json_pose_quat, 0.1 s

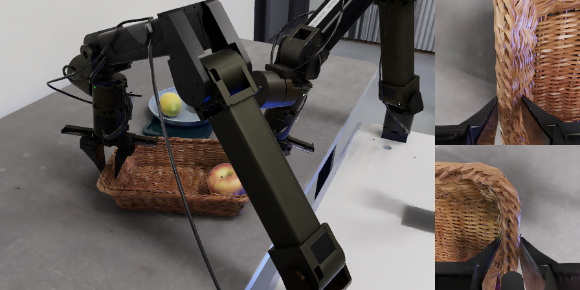R 214 43 53, 30 12 -95, -87 -37 -33, 18. L 446 195 53, 9 6 -99, -92 -39 -11, 22. Camera -61 705 545, 40 -75 -53, -88 -48 1
{"right": {"position": [0.214, 0.043, 0.053], "rotation": [0.136, -0.823, 0.544, -0.094], "gripper": 0.018}, "left": {"position": [0.446, 0.195, 0.053], "rotation": [0.049, -0.833, 0.551, -0.022], "gripper": 0.022}}

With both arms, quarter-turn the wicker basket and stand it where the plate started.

{"right": {"position": [0.214, 0.043, 0.069], "gripper": 0.000}, "left": {"position": [0.445, 0.196, 0.069], "rotation": [0.049, -0.833, 0.551, -0.021], "gripper": 0.000}}
